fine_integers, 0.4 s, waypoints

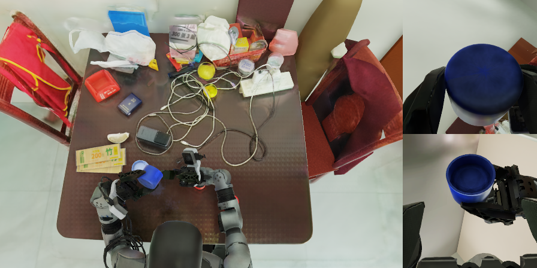R 251 63 270, -18 65 74, 15 76 -63, 81. L 227 110 324, 24 -85 46, -42 -52 -74, 53. Camera 76 -40 1108, 35 2 -94, 6 -100 0
25148,6309,27008,-7006,-2240,-829,8116,22707,10952,32445,6255,-13745,24577,5274

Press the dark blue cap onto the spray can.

25510,5668,26195,-7035,-2176,-926,8154,22709,10931,32441,6263,-13762,24557,1255
